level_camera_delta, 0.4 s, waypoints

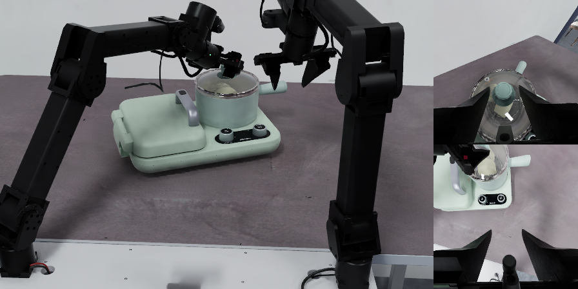R 151 522 1159, -9 94 33, 97 0 26, 62. L 24 569 1356, 49 59 64, 79 0 -61, 59. Camera 752, 0 50 87, 100 0 0

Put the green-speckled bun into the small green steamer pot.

R500500500500500500501 L488468486501499500501
